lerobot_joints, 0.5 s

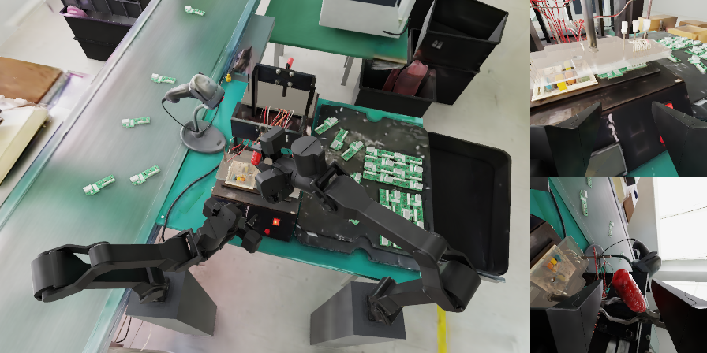R joints 51 83 69 -8 -4 -82, 287 52 284, 54 75 -38, 35 21 91, 48. L joints -60 65 13 28 -24 -10, 216 74 106, 77 -52 -37, -57 -82 0, 51. Camera -142 12 942, 50 2 -87, 8 -100 2
{"right_j1.pos": 50.5, "right_j2.pos": 83.1, "right_j3.pos": 69.0, "right_j4.pos": -8.3, "right_j5.pos": -3.6, "right_j6.pos": -82.4, "right_grip.pos": 56, "left_j1.pos": -60.4, "left_j2.pos": 65.0, "left_j3.pos": 13.0, "left_j4.pos": 28.2, "left_j5.pos": -24.1, "left_j6.pos": -9.8, "left_grip.pos": 59}

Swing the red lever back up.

{"right_j1.pos": 51.5, "right_j2.pos": 83.5, "right_j3.pos": 75.2, "right_j4.pos": -14.4, "right_j5.pos": -3.2, "right_j6.pos": -67.2, "right_grip.pos": 40, "left_j1.pos": -60.4, "left_j2.pos": 65.0, "left_j3.pos": 13.0, "left_j4.pos": 28.2, "left_j5.pos": -24.1, "left_j6.pos": -9.8, "left_grip.pos": 59}
